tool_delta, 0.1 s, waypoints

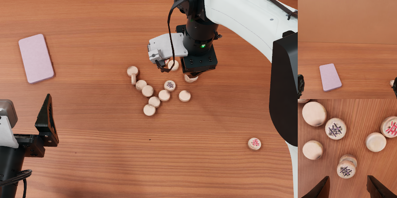R 91 649 402, -3 100 4, -17 -5 98, 42. L -221 514 250, 4 6 100, 100 -1 -4, 91. Camera 707, 0 90 44, 100 0 0

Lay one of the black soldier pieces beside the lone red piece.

R496498499500501505501
